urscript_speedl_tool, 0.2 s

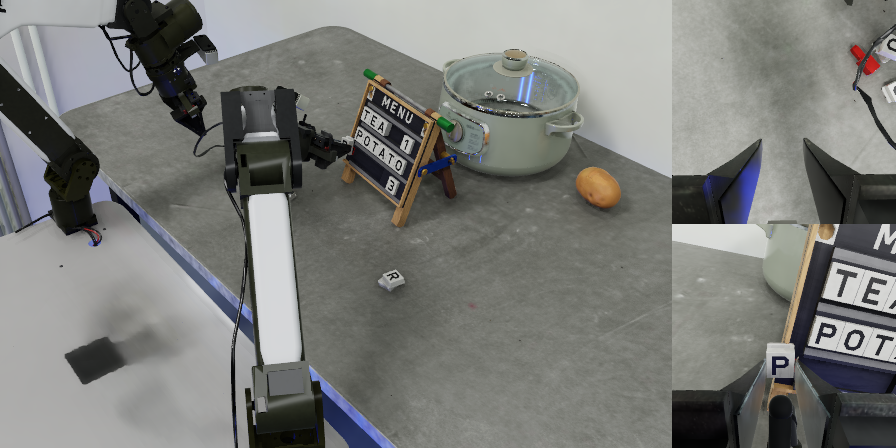R 9 665 1082, 79 35 50, 58 -17 -80, 22. L -238 637 1103, 30 94 15, 43 0 -90, 31. Camera 736, 0 61 79, 100 0 0

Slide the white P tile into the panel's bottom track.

speedl(in_tool([-0.012, 0.025, 0.001, -0.01, 0.00, 0.00]), a=5) # right
rq_move(199) # right
speedl(in_tool([0.000, 0.000, 0.000, 0.00, 0.00, 0.00]), a=5) # left
rq_move(165) # left
